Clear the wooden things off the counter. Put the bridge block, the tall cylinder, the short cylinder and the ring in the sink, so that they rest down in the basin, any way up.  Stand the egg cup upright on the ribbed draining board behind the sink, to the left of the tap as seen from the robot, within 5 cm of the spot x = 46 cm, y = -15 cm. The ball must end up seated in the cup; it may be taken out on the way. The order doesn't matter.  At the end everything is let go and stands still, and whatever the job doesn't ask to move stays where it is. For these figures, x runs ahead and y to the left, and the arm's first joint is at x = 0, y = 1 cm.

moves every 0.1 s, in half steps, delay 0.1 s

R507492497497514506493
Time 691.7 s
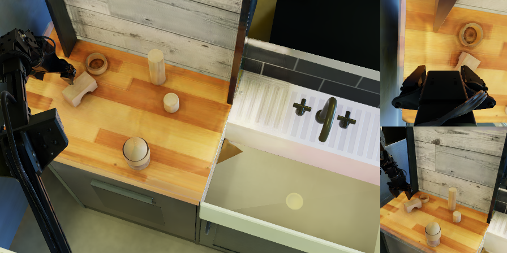C568 R440723371517597518403513521056

R516480499496526510493
R521480498494534513500
R526480501496538513500
R530480503498540514500
R530484503496540513500
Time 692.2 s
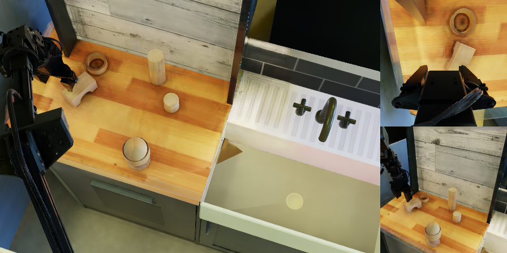C568 R443722368511599506410508542050

R530488503496538513500
R532492502496538513500
R530496501498532512500
R526500503499524508500
R522502504499518506500
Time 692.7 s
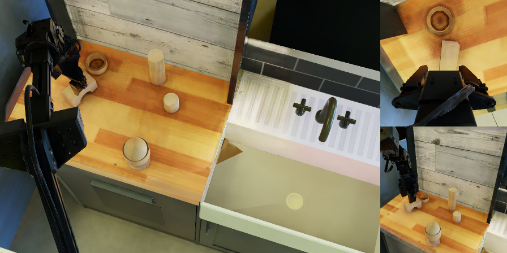C568 R448722367502600499423502564050

R515506505501512504500
R511508504502508500500
R510510504502506500500
R508508503
R508504503
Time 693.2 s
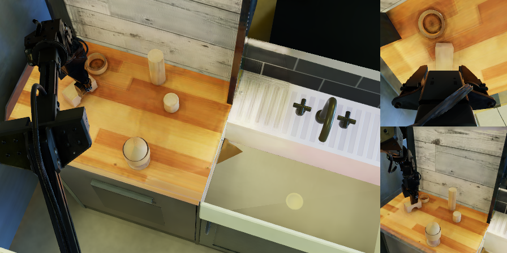C568 R449723366501600498426503567050

R507500505
R505498507
R505498507
R505498507
R505498505
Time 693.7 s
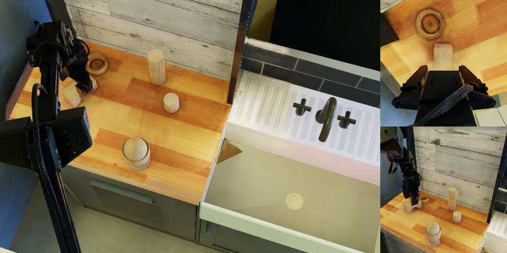C568 R450724366501600498426502568050

hold
hold
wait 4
R497510504
R495522505502502502500
R498530502
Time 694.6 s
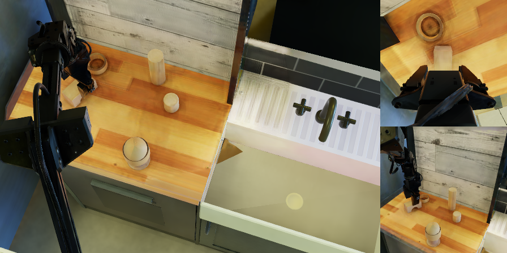C568 R450725367500600499427501569050

R500530500
R500528500498502500494
R500528500500502500494
R500516500500500500460
R500506500500500500460
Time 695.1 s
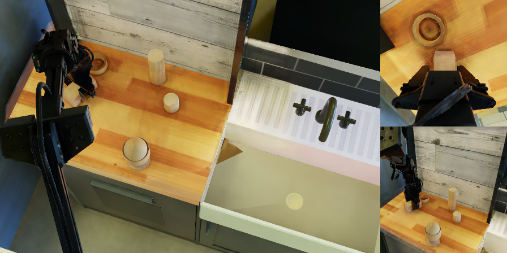C568 R450731367500600500428500569032

R500502500500500500469
R500502498498500500472
R500502498498500500472
R500504498498500500472
R500484498
R501464496
R511454494
R519446493
